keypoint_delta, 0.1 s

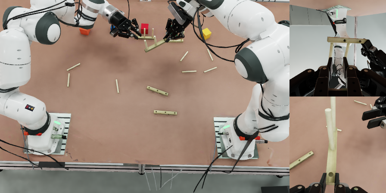R 132 921 744, -56 78 -28, -46 -1 89, 17. L -22 909 753, 74 4 -67, 67 -4 74, 24. Camera 1169, 1 91 40, 100 -2 0

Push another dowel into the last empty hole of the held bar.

R498504498494501511509502481 L488491487492536494482543492
